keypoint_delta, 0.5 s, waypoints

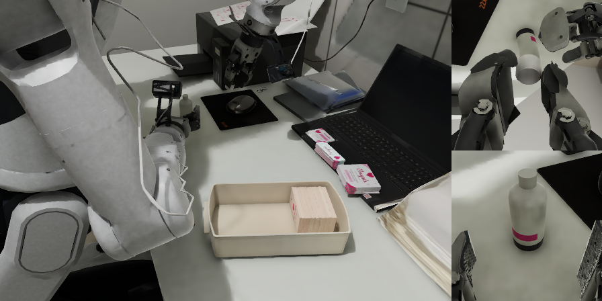R -117 486 868, 10 9 99, 99 0 -10, 86. L 16 382 840, -37 93 9, -62 -17 -76, 18. Camera 551, 0 58 82, 100 0 0

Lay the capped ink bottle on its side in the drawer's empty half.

R503516526514500499485500502 L500500502512503513489497485
